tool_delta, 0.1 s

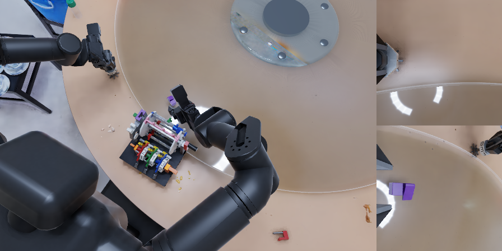R -49 911 380, -39 71 58, 83 -1 56, 47. L -367 936 586, -6 97 25, 98 1 21, 26. Camera 1010, 0 95 30, 100 0 0

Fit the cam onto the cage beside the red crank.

R500500500500500500501 L511500471500501499474
